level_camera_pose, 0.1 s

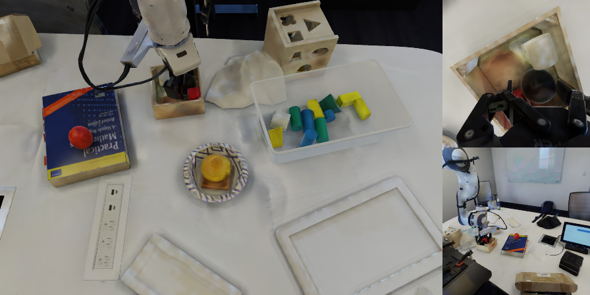R -102 714 556, 4 99 10, 33 -11 94, 74. Camera 749, -1 89 46, 100 1 0
R475679389504599510533489594074

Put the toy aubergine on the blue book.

R474680389505600508536491593074
